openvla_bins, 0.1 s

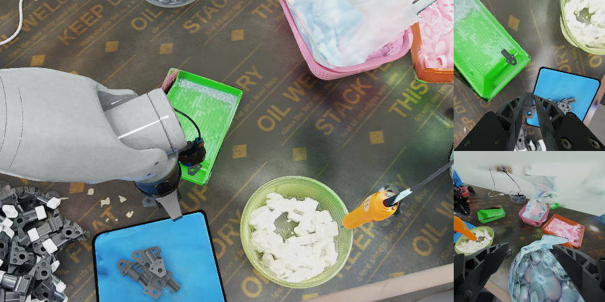R 470 -2 567, -47 -41 78, 81 -56 19, 79. L -106 70 749, 1 36 93, 44 84 -33, 15. Camera 824, 0 -37 -93

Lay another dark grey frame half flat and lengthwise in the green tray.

128 128 128 128 128 128 255 130 114 136 129 116 97 0
